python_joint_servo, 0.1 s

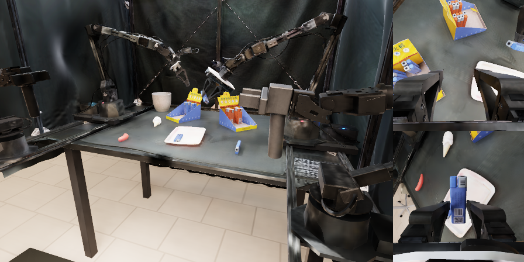R joints 1 -15 40 4 22 50, -18 -70 172, -4 67 -74, 60 -57 -56, 24. L joints 11 -12 28 7 35 -22, 91 64 210, 17 -60 -78, -90 -42 12, 46. Camera -979 -378 350, 89 33 -32, 35 -94 0
right.servo_j([0.024, -0.262, 0.690, 0.063, 0.377, 0.878])
right.gripper.move(0.024)
left.servo_j([0.196, -0.212, 0.485, 0.129, 0.619, -0.379])
left.gripper.move(0.046)

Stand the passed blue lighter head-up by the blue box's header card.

right.servo_j([0.006, -0.277, 0.651, 0.052, 0.299, 0.780])
right.gripper.move(0.000)
left.servo_j([0.147, -0.238, 0.485, 0.097, 0.561, -0.302])
left.gripper.move(0.047)
